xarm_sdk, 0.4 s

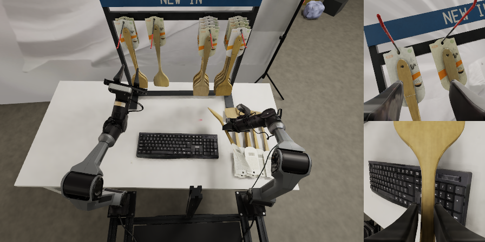R 321 -197 162, 17 66 -73, 3 -75 -66, 15. L 424 225 452, 90 -19 39, -8 -96 -27, 50. Camera -146 24 1016, 51 0 -86, 0 -100 0
right.set_servo_cartesian([320.7, -197.4, 161.7, -137.9, -8.5, -5.3])
right.set_gripper_position(129)
left.set_servo_cartesian([423.8, 225.2, 451.6, -34.1, -61.7, -154.3])
left.set_gripper_position(422)

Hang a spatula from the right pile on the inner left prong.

right.set_servo_cartesian([320.5, -144.7, 177.3, -131.7, -2.7, -7.0])
right.set_gripper_position(0)
left.set_servo_cartesian([367.8, 196.3, 437.2, -42.9, -56.4, -154.3])
left.set_gripper_position(423)
